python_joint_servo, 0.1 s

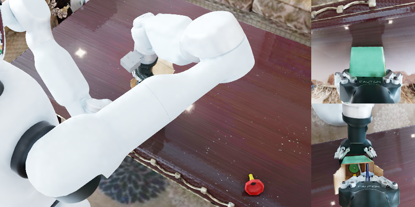R joints 47 69 -96 91 5 15 -47, 485 -11 136, 7 18 -98, 19 96 19, 7. L joints -19 -78 102 -105 76 34 70, 482 -38 54, 80 -15 -58, 18 98 0, 89. Camera -165 -493 1064, 52 34 -78, 54 -84 0
right.servo_j([0.816, 1.201, -1.680, 1.586, 0.086, 0.256, -0.826])
right.gripper.move(0.007)
left.servo_j([-0.336, -1.360, 1.781, -1.826, 1.322, 0.590, 1.218])
left.gripper.move(0.089)

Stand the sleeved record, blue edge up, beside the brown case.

right.servo_j([0.782, 1.213, -1.693, 1.568, 0.066, 0.246, -0.804])
right.gripper.move(0.000)
left.gripper.move(0.048)
